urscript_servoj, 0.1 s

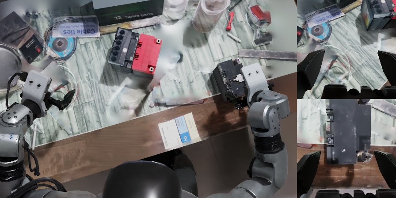R joints -42 -50 2 -6 -4 87 62, 310 -260 94, 41 14 -90, 34 -94 1, 82. L joints -16 65 31 -24 -50 77 -30, 287 255 157, 68 -31 -67, -40 -91 1, 82. Camera 141 8 861, 17 0 -99, 4 -100 0
servoj([-0.7278, -0.8685, 0.0431, -0.1015, -0.0766, 1.5151, 1.0888]) # right
rq_move(1) # right
servoj([-0.2749, 1.1402, 0.5362, -0.4152, -0.8692, 1.3412, -0.5209]) # left
rq_move(0) # left

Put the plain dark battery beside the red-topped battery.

servoj([-0.7438, -0.8477, 0.0194, -0.0731, -0.0800, 1.4817, 1.0804]) # right
rq_move(1) # left
